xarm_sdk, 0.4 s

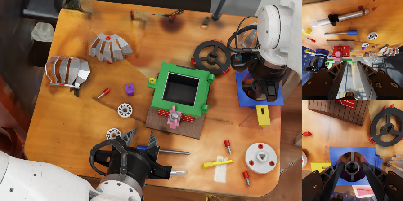R 499 -240 41, 0 0 -100, 100 2 0, 51. L 365 28 115, 81 -21 -55, 26 97 1, 30. Camera 95 19 924, 39 -1 -92, -2 -100 0
right.set_servo_cartesian([499.1, -240.0, 40.8, -179.9, -0.2, 91.1])
right.set_gripper_position(528)
left.set_servo_cartesian([365.2, 28.5, 114.6, 178.6, 56.6, 163.9])
left.set_gripper_position(304)

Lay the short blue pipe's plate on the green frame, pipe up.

right.set_servo_cartesian([500.6, -239.7, 39.2, -179.9, -0.3, 91.1])
right.set_gripper_position(491)
left.set_servo_cartesian([365.3, 28.6, 114.6, 178.7, 56.6, 163.9])
left.set_gripper_position(310)
